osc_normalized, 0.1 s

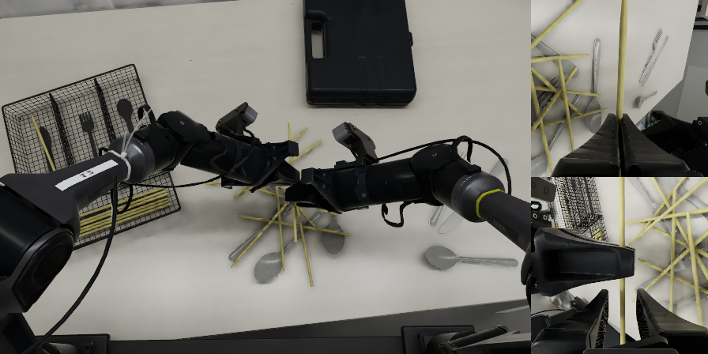R 245 -72 135, 10 77 -63, -1 -64 -77, 24. L 282 -61 129, -1 -78 -63, 1 -63 78, 4. Camera -2 0 849, 37 -3 -93, -3 -100 2

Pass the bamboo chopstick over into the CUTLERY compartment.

[-0.008, -0.075, 0.041, -0.029, -0.008, -0.015, 0.47, -0.005, 0.079, 0.029, 0.040, -0.049, -0.036, 1.00]
